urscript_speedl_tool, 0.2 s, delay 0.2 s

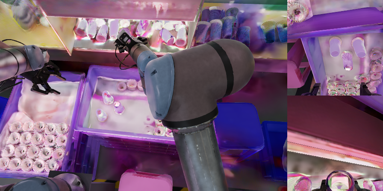R -102 725 629, -33 50 80, -93 -1 -37, 39. L -385 711 377, 56 82 -13, 22 0 98, 62. Camera 751, -4 91 42, 100 4 0

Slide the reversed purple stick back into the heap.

speedl(in_tool([0.007, -0.029, -0.005, 0.05, 0.00, 0.03]), a=5) # right
rq_move(255) # right
speedl(in_tool([0.000, 0.000, 0.000, 0.00, 0.00, 0.00]), a=5) # left
rq_move(75) # left
